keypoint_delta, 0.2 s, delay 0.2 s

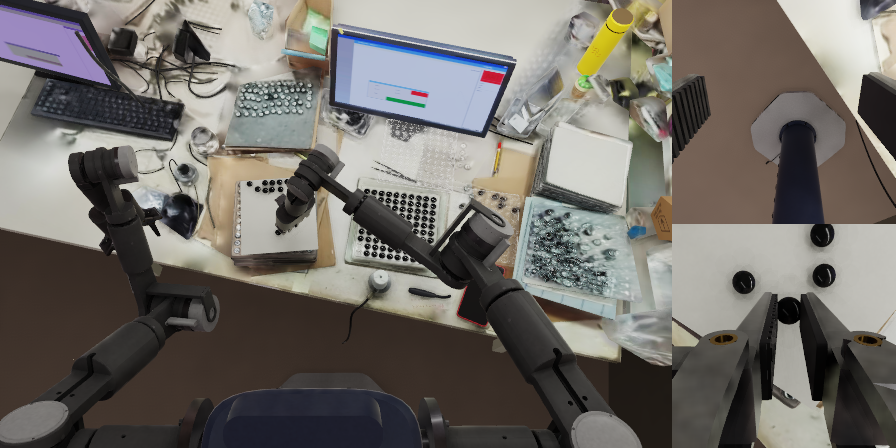R -121 1231 475, -14 98 16, 77 1 64, 13. L -458 1157 401, -1 100 -7, 75 6 66, 75. Camera 1356, -1 93 36, 100 1 0

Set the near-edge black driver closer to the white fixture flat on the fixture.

R517500498501500504495500498 L500500500
